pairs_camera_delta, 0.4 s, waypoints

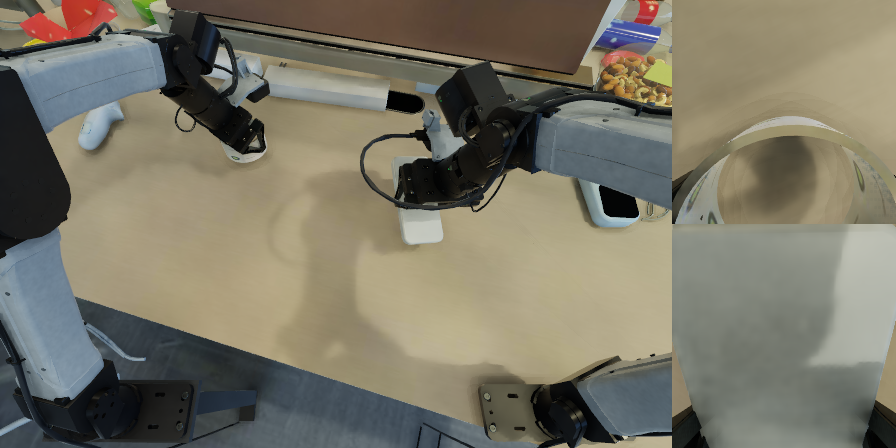R 139 -42 555, -28 25 93, 95 -5 30, 74. L -180 -175 659, 27 18 95, 77 56 -32, 83. Camera 562, -2 -44 -90

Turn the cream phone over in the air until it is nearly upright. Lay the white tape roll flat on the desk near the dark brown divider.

R: position x=-44 y=-30 z=-33 rotation rx=+12.4 ry=-19.0 rz=-13.4 grip=-41 | L: position x=+36 y=-4 z=+25 rotation rx=+2.9 ry=+7.3 rz=+11.2 grip=-41
